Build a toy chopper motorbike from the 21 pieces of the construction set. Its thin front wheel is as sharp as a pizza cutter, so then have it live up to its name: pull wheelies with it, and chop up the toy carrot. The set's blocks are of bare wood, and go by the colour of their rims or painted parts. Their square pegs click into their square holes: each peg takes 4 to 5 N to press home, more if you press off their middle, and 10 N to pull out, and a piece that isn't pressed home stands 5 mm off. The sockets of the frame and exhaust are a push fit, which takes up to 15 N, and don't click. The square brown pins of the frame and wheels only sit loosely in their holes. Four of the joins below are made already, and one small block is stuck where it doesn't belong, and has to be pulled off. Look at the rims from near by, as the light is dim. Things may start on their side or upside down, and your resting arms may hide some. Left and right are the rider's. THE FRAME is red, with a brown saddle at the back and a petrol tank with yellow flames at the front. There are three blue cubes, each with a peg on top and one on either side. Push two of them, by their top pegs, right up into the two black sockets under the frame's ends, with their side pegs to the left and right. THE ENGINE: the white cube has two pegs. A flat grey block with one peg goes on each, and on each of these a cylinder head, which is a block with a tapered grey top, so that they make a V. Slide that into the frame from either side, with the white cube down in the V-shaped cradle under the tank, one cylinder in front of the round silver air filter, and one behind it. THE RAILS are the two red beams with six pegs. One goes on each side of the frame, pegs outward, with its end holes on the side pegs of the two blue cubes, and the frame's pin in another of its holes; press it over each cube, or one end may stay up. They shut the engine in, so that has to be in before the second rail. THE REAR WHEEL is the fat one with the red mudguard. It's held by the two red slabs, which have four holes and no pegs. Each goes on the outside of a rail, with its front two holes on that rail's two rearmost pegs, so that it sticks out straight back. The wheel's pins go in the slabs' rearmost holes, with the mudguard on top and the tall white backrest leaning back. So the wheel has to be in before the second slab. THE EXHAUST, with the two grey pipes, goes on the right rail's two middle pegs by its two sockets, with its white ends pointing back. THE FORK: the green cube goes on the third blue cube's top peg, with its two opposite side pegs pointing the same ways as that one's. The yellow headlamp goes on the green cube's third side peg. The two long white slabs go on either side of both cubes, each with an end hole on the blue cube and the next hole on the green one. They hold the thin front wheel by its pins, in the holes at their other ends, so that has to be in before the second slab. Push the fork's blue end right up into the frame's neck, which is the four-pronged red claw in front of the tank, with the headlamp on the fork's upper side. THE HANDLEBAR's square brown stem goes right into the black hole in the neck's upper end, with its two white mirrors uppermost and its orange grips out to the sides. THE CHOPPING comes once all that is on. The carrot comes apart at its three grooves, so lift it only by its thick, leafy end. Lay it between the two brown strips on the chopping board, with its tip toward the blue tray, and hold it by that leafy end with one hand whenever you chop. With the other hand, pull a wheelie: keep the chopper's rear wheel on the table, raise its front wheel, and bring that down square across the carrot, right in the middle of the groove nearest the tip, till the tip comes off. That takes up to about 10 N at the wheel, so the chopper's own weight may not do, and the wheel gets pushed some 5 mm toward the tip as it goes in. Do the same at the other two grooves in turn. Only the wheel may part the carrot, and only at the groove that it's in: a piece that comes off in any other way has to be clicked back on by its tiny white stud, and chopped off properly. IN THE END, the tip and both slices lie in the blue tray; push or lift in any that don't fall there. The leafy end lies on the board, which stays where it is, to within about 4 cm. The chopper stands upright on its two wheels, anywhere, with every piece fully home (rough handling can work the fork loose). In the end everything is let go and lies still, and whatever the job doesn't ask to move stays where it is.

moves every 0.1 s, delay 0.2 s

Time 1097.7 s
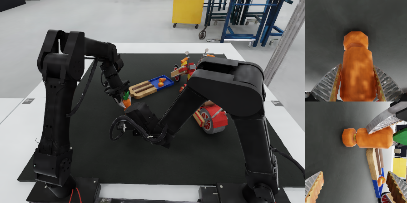C541 R482628374469544584498411546068 L471629392536590475555502584034

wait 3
L501501500499500499490
hold
L502501500
L502500499
L502499499
L502499500
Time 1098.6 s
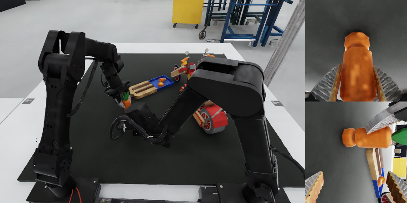C541 R482628374469544584498411546068 L471629392536590474555502584034

L502499499
L502499500
hold
L502499499
L502500499
L502500499
hold
L502500499
L502500499
hold
hold
hold
L502500499
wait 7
L500500499
hold
hold
hold
